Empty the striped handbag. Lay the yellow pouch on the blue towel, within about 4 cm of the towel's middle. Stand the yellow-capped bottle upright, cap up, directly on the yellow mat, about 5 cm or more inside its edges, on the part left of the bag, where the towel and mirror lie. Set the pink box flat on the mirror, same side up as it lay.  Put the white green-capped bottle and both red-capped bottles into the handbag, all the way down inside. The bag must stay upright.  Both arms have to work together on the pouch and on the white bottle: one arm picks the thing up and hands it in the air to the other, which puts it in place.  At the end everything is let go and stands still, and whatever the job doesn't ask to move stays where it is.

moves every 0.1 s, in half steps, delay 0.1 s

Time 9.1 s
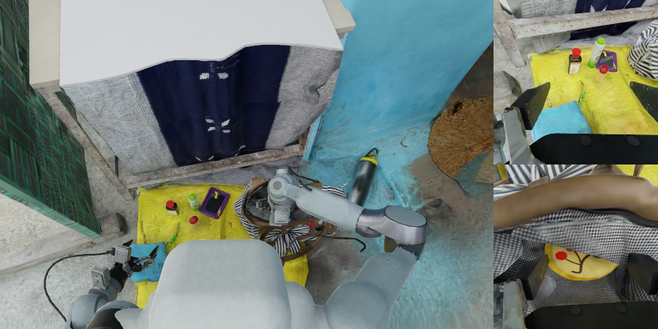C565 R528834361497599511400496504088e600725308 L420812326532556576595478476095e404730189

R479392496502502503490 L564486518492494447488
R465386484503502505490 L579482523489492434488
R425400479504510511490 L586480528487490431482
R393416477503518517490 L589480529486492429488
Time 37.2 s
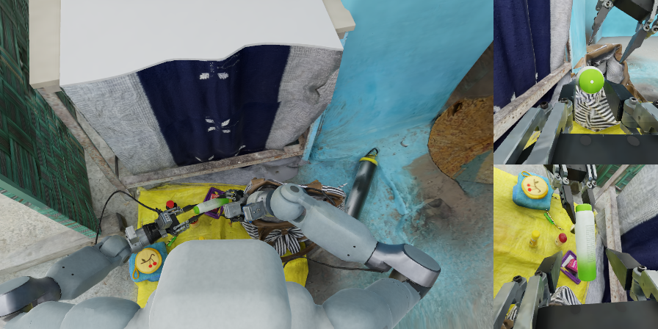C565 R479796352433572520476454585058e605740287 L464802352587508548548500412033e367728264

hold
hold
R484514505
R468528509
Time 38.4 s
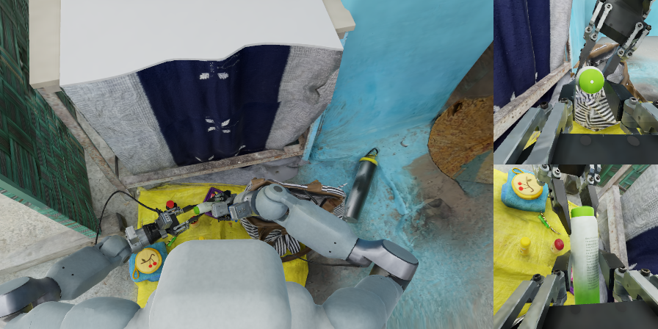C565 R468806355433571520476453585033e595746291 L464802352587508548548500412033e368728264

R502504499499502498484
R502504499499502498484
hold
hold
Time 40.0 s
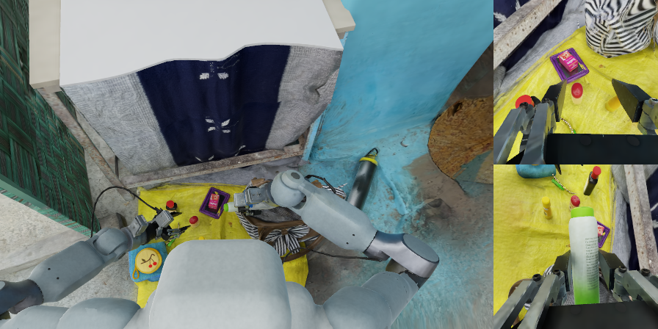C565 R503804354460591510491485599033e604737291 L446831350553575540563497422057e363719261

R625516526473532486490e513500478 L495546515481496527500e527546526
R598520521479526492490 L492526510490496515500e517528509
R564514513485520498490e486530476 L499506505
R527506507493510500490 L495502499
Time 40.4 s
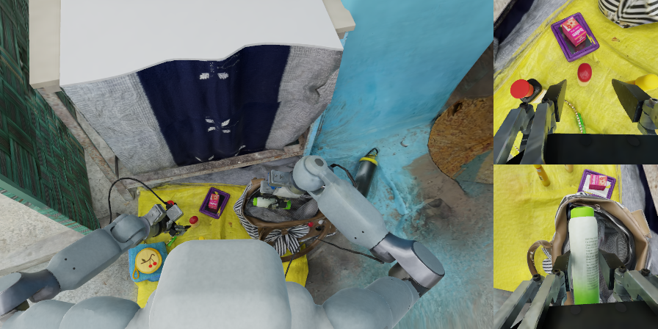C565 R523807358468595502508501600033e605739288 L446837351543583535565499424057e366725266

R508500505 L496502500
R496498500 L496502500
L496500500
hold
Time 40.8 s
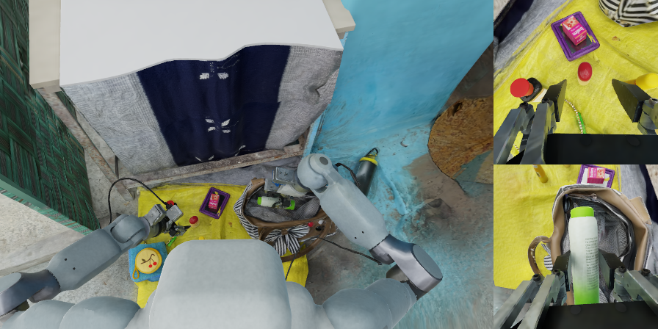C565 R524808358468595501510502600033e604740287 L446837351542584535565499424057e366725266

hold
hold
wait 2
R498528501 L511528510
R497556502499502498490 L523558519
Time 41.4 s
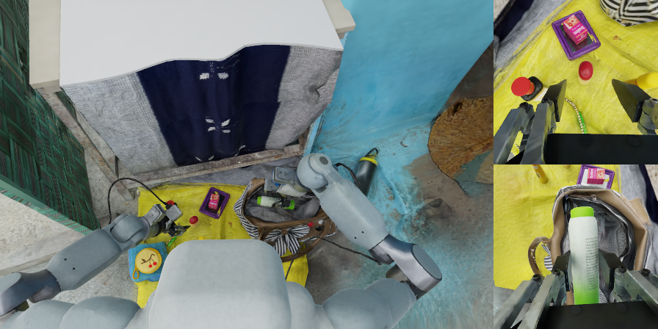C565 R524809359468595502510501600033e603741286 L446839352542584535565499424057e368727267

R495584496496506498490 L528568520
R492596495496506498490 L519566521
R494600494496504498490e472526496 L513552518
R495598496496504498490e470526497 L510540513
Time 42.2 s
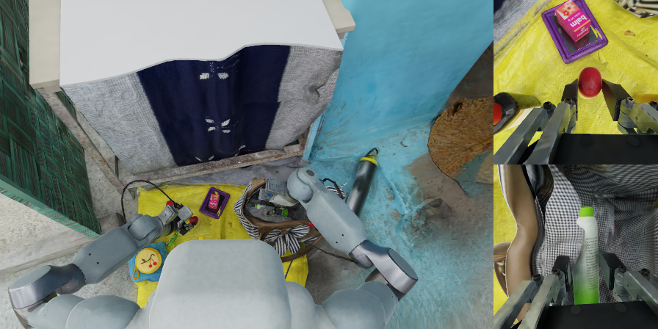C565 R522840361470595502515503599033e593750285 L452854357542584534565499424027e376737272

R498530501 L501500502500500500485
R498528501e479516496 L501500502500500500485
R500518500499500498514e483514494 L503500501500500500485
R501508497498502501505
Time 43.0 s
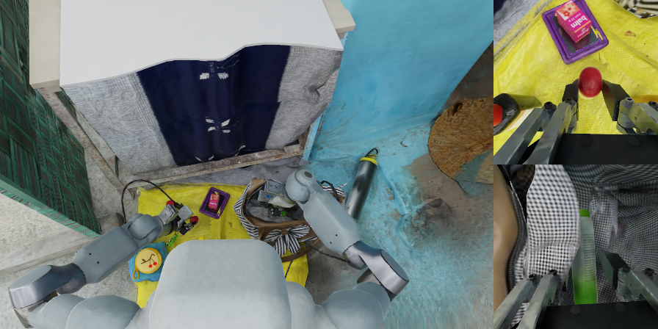C565 R521845362470595501515503599038e589753285 L452854357542584535565499424027e376737272

hold
R501482495 L500472500
R504462491 L500444500
R504434491 L509412507
R503420489 L522396506
R503398493 L556388504502500499490
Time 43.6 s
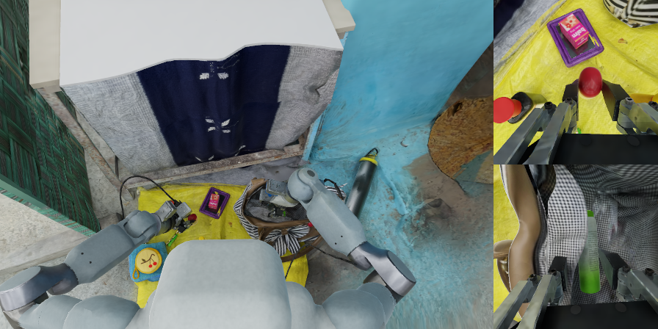C565 R523834359470596500516504599038e595749284 L452840356541585534565499424027e372733271

R506380499 L581386503501498502490
R527378498507496508500 L605386501500498500490
R544386488510496513500 L612386501499498498490
R586416468513498522500 L609394500498500501490e508418639
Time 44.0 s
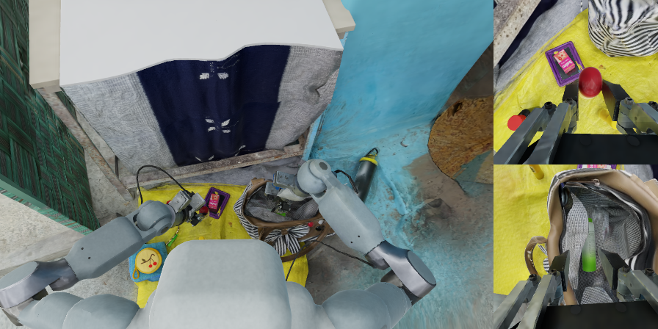C565 R529811357466594502514503599038e606741277 L471818356539586533569497428027e373728280

R607436453519496533500 L599400502501502506490e525418641
R630454449519500533500e594404353 L610410505502500503490
R621456449518500534500e577390375 L620420503501498502490
R598472461512500521500 L630444504500494500490e596508599
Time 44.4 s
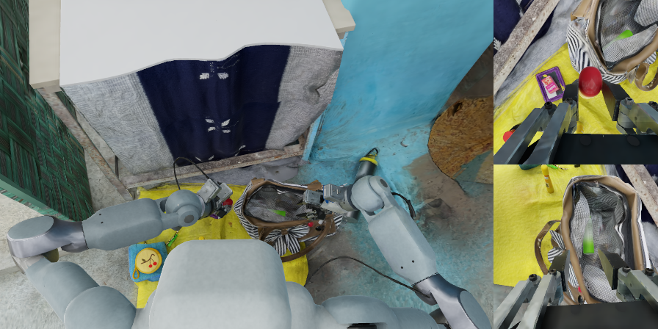C565 R550798347441580514512492599038e622727256 L493801356535588533571498429027e383720304

R571486472507500512500 L637462512504492500490
R533492485502500508500 L635502515503490498490
R516502495 L633528516504490495490
L619550516504488495490e620530541
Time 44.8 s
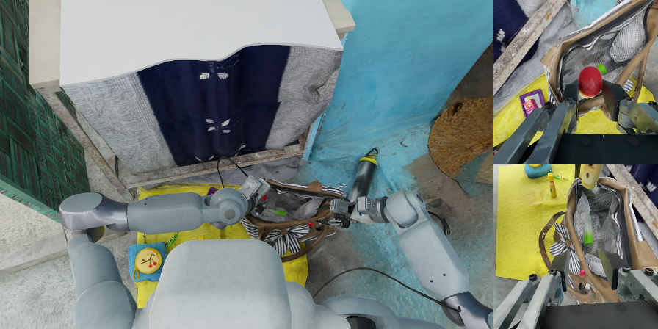C565 R559796344437576516513490599038e627718246 L522798359535586538575499434027e406726319

L614556516505488497490e620522534
L578544519504490500490
L552532513502492499490
L520520509
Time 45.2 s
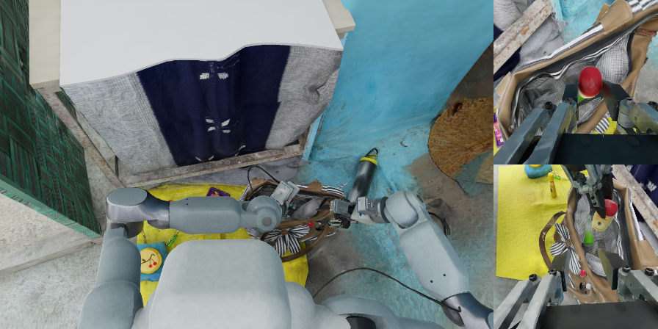C565 R559796344437576516513490599038e627718246 L540806361534584543579499439027e425731324

L507508503e510494506
L498502504e501490506
hold
hold
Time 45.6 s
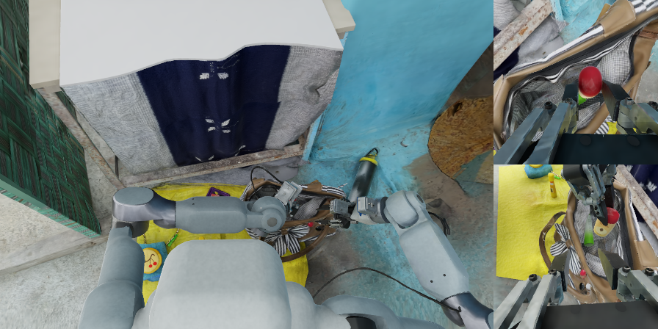C565 R559796344437576516513490599038e627718246 L541807362533584543580500440027e428731324

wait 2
L505526504
L507554508
L504582511
L505594516
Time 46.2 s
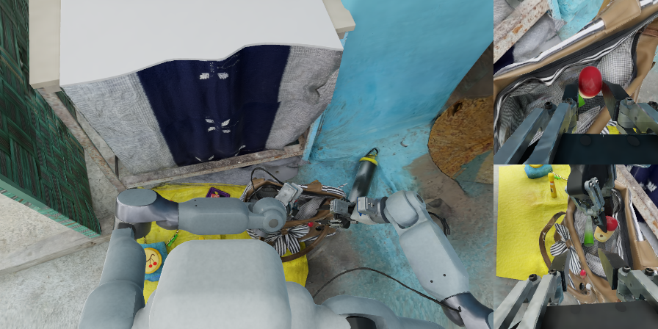C565 R559796344437576516513490599038e627717246 L543816363535583543579498439027e431733323

L505590516499496503490
L501584513
L502560511
L496544509
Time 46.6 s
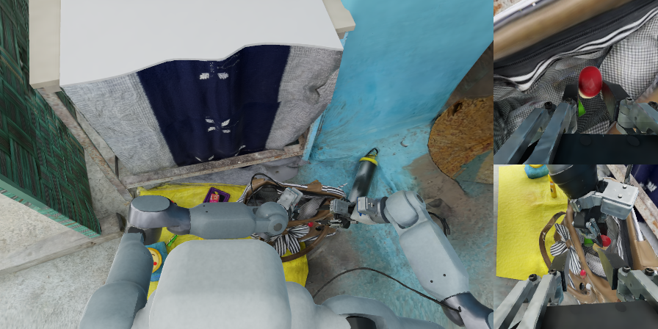C565 R559796344437576516513490599038e627717246 L545832365533584543580499440027e436738320

L500528507e510518485
L500524504e507520484
L500516500500498500517
L501506502500500500517
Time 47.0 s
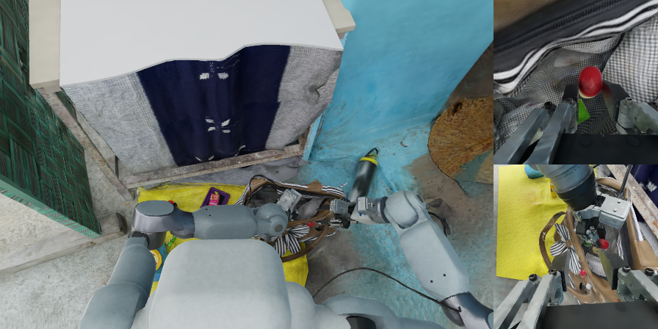C565 R559796344437576516513490599038e627717246 L545836366533584544581499441029e438740318

L500502500500500500514
L498500501500500500505
hold
hold
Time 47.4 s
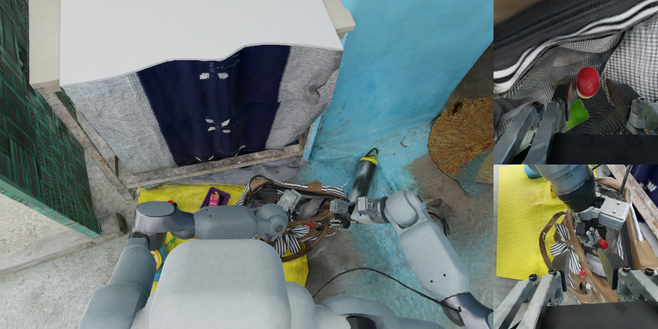C565 R559796344437576516513490599038e627717246 L545837366533584544581499441043e437740318

hold
L494476494
L490452487
L494426485
L494414482
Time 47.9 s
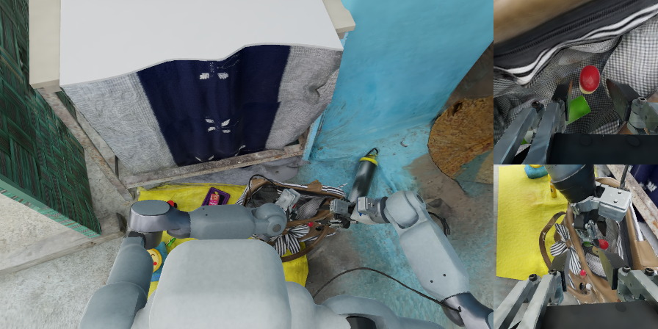C565 R559796344437576516513490599038e627717246 L543829365532584544581500441043e433739319

L484400484
L474394483
L433420489501500497500
L398450489501498497500
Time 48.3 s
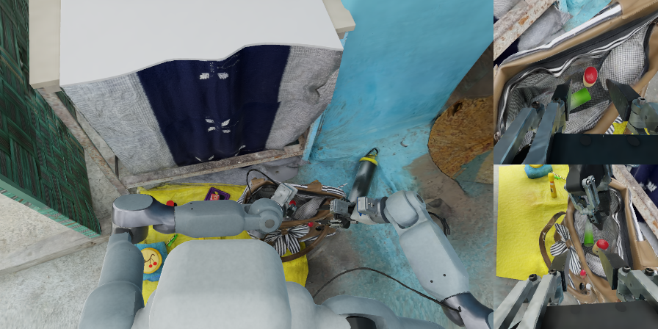C565 R559796344437576516513490599038e627717246 L535810362533583544581499441043e420733319

L368478490500496500506
L375480486499498498506
L371488490499496498506
L372492492499496498500
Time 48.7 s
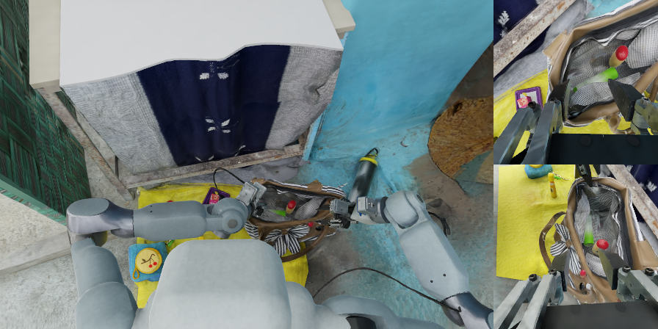C565 R559796344437576516513490599038e627717246 L507807361532584545583498444049e397726312

L370502493500494500500
L370510496500492500500
L370522493500492500500
L368530497500492500500
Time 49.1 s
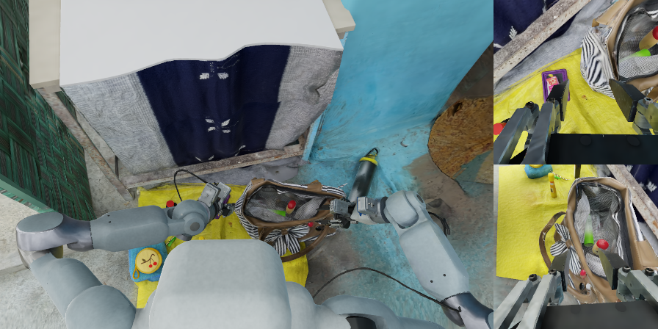C565 R559796344437576516513490599038e627717246 L479809361530583547586498449050e377717299

L370540496498490501500
L368546501499488503500
L370552500499488503500
L368556501497488502500
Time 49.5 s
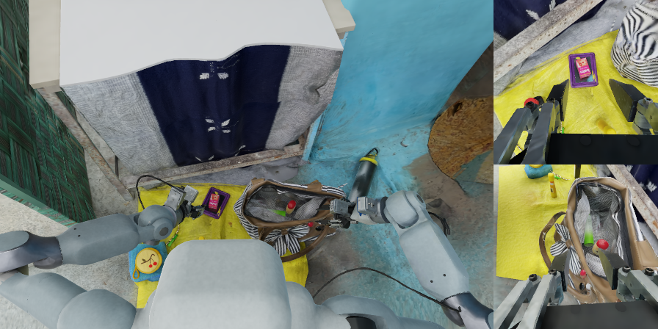C565 R559796344437576516513490599038e627717246 L456815362527583549589498454050e367711287

L372556504497488502500e476490444
L374552507499488503500e482496450
L407540504499490503500
L432528503499494503500
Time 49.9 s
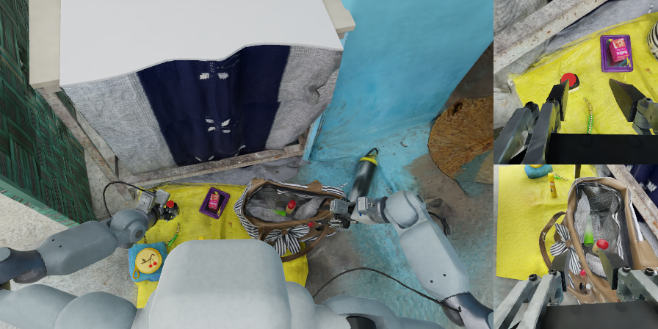C565 R559796344437576516513490599038e627717246 L430826362522584550592499461050e362708277

L470512501
L483508499
L501504497
hold
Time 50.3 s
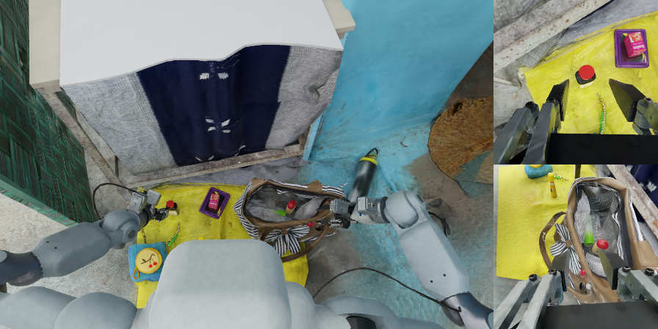C565 R559796344437576516513490599038e627717246 L426828363521584550593499462050e362708276

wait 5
L505528513
L511556526
L509568527
L500566528
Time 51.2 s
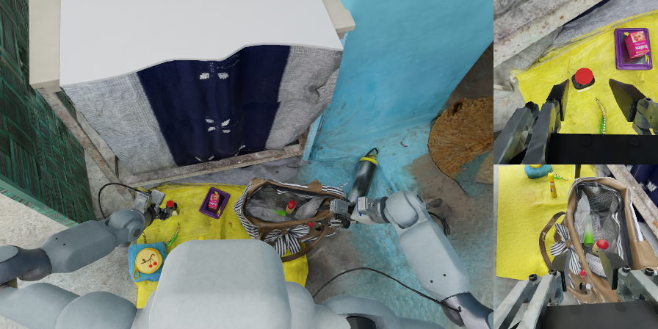C565 R559796344437576516513490599038e627717246 L429835366522584550592499462050e364712280

L500552523
L499538517
L496520509501498502460e509520499
L497508502500498500460e503512493
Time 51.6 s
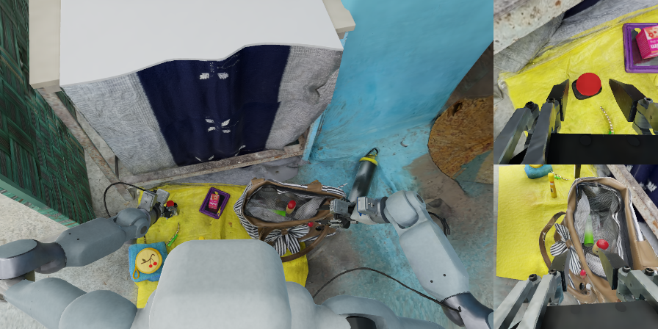C565 R559796344437576516513490599038e627717246 L429844370521584551593500462040e369718284

L500502500500500500470
L499500503500500500483
L500500500500500500483
L500500500500500500483
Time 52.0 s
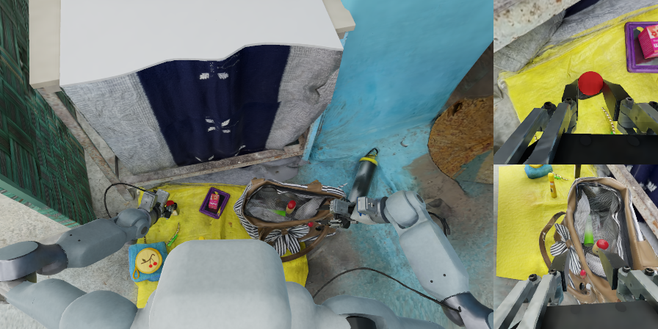C565 R559796344437576516513490599038e627717246 L429845370521584551593499462028e368718283

L500470500
L500440500
L513408506
L531394505501500497490
L572394497497504495490
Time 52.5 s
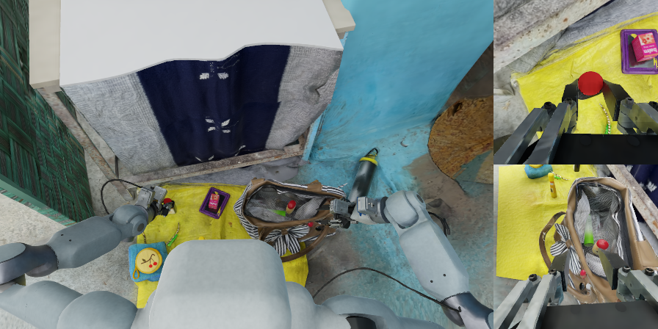C565 R559796344437576516513490599038e627717246 L430831369520585549593499463028e365714281

L601398494497506495490e499498503
L623402488496506493490e511512514
L628408485495506491490
L630408483496506493490
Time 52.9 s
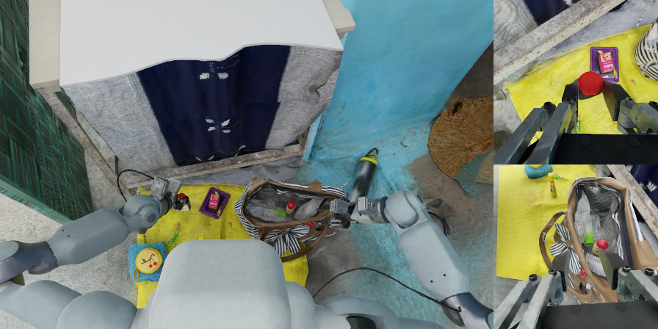C565 R559796344437576516513490599038e627717246 L451813366524587544592495461028e367714284

L626406488497506495490
L629410486496508493490
L627414490497506495490
L631424494500506496490e566506591
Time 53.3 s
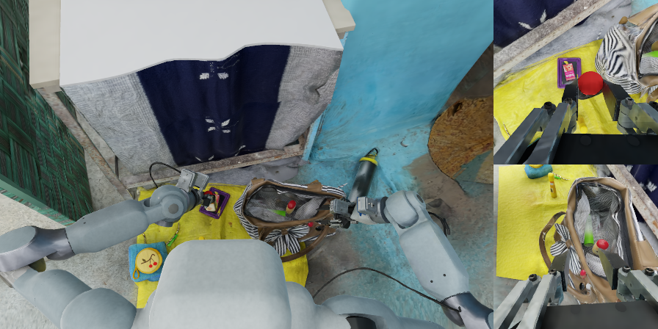C565 R559796344437576516513490599038e627717246 L476796362527588539591490459028e376718297

L637432496501506497490e580500599
L635464504505506501490
L640490512508506502490
L624532517512504505490
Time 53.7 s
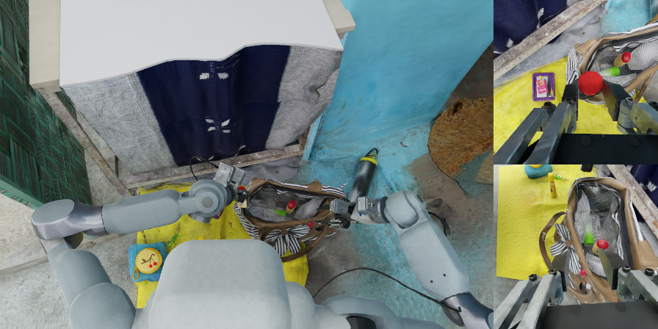C565 R559796344437576516513490599038e627717246 L505788362529587540589491455028e395722314

L611554530516504507490
L574560519510502508490e587514537
L549542515508500505490e563500528
L517516518507500503490
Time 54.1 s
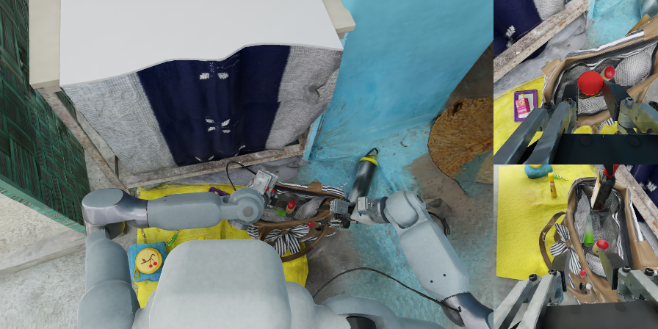C565 R559796344437576516513490599038e627717246 L523798366527584547588498453028e413727322

L506504506
L499498505
L500496504
L500496504
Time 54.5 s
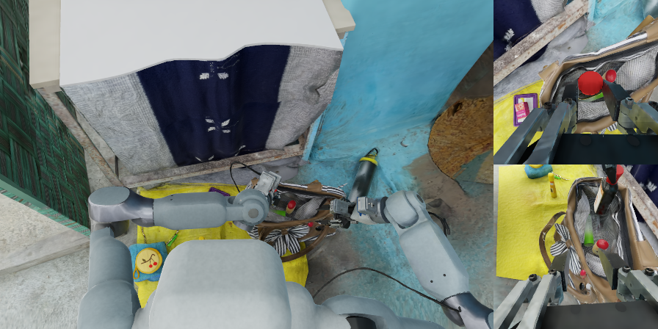C565 R559796344437576516513490599038e627717246 L524798367527584547588499452028e415727323

L501496502
L501498502
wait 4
L505526504
L507552508
L504582507
